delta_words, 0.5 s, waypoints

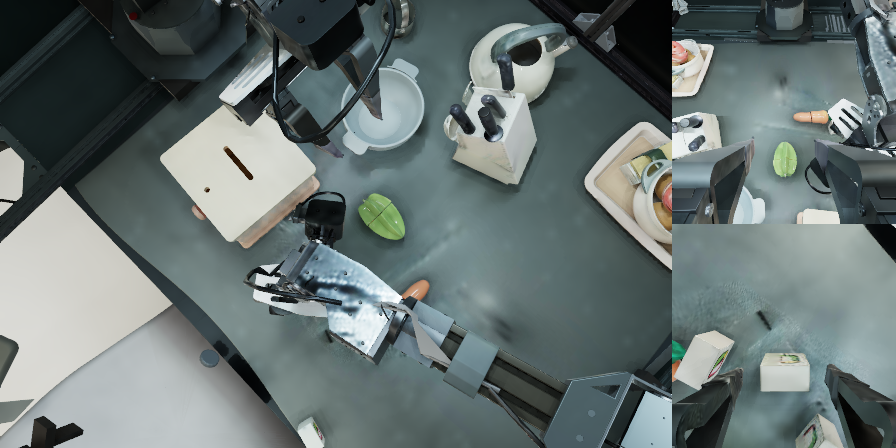R -28 678 -31, -1 98 -19, -99 1 11, 63. L 16 442 150, 57 61 -55, -69 -1 -72, 50. Camera 713, 0 99 13, 100 0 0

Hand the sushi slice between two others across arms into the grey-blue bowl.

R left 3 up 5 near 4 tipleft 1 L right 0 tipaway 0 close 1
